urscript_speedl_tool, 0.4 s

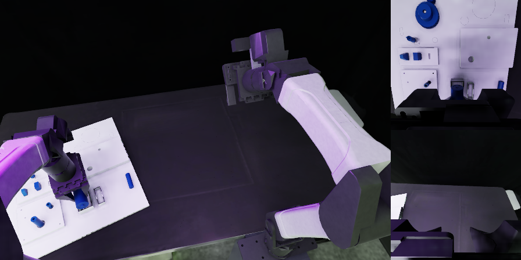R 130 497 517, -19 67 71, 97 1 25, 73. L -316 662 304, -10 98 18, 89 1 46, 29. Camera 719, 0 78 63, 100 0 0

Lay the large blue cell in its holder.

speedl(in_tool([0.000, 0.000, 0.000, 0.00, 0.00, 0.00]), a=5) # right
rq_move(3) # right
speedl(in_tool([0.000, 0.000, 0.002, 0.00, 0.00, 0.00]), a=5) # left
rq_move(193) # left
